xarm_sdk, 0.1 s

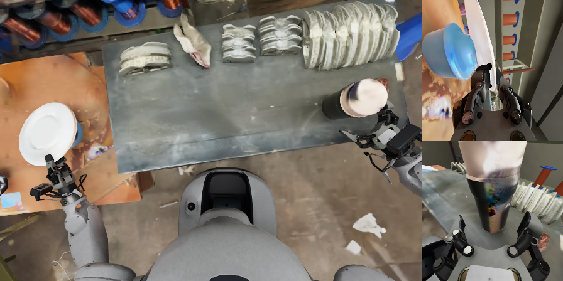R 387 -360 202, 71 70 -6, 70 -70 9, 120. L 252 620 130, 91 39 16, -15 -7 99, 5. Camera 303 1 836, 1 8 -100, 0 -100 -8
right.set_servo_cartesian([387.2, -360.4, 201.7, 124.0, -83.4, 100.9])
right.set_gripper_position(847)
left.set_servo_cartesian([251.8, 619.8, 130.5, 80.5, -0.1, 113.2])
left.set_gripper_position(32)

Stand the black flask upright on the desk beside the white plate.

right.set_servo_cartesian([391.6, -356.8, 201.5, 124.6, -83.4, 100.2])
right.set_gripper_position(850)
left.set_servo_cartesian([253.1, 618.2, 126.3, 80.6, 0.0, 112.8])
left.set_gripper_position(0)
